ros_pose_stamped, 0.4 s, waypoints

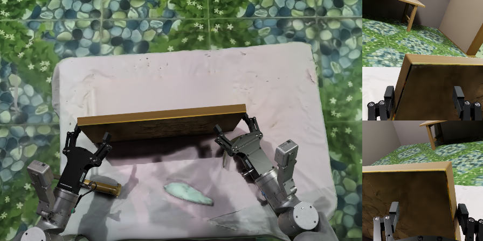R 416 -142 121, 86 52 -2, 49 -82 -30, 69. L 393 174 135, 93 -36 -3, -34 -89 30, 69. Camera 164 -23 1180, 24 0 -97, -1 -100 0
right_pose: {position: {x: 0.4163, y: -0.1424, z: 0.1212}, orientation: {x: -0.707, y: -0.086, z: -0.640, w: 0.289}}
right_gripper: {position: 0.0694}
left_pose: {position: {x: 0.3926, y: 0.1738, z: 0.1353}, orientation: {x: 0.716, y: -0.023, z: 0.658, w: 0.233}}
left_gripper: {position: 0.0694}

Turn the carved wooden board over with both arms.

right_pose: {position: {x: 0.4077, y: -0.1666, z: 0.1525}, orientation: {x: -0.729, y: -0.158, z: -0.629, w: 0.221}}
left_pose: {position: {x: 0.3800, y: 0.1942, z: 0.1617}, orientation: {x: 0.741, y: -0.097, z: 0.643, w: 0.169}}
